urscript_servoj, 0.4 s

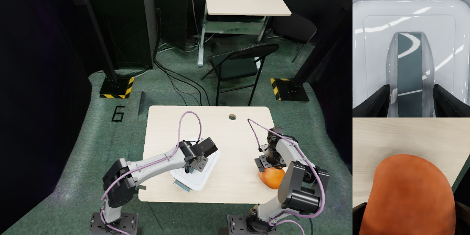R joints -17 94 60 -58 18 -25, 240 -436 85, -12 -28 -95, 17 -95 26, 90. L joints -60 112 94 -53 -10 -27, 248 -61 147, 31 -19 -93, -53 -85 0, 45. Camera -80 29 969, 57 1 -82, 2 -100 0
servoj([-0.2955, 1.6475, 1.0422, -1.0067, 0.3087, -0.4401]) # right
rq_move(0) # right
servoj([-1.0500, 1.9470, 1.6330, -0.9299, -0.1767, -0.4634]) # left
rq_move(126) # left

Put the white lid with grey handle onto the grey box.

servoj([-0.3048, 1.6595, 1.0321, -0.9995, 0.2990, -0.4380]) # right
rq_move(123) # right
servoj([-1.0496, 1.9431, 1.6305, -0.9387, -0.1760, -0.4646]) # left
rq_move(255) # left
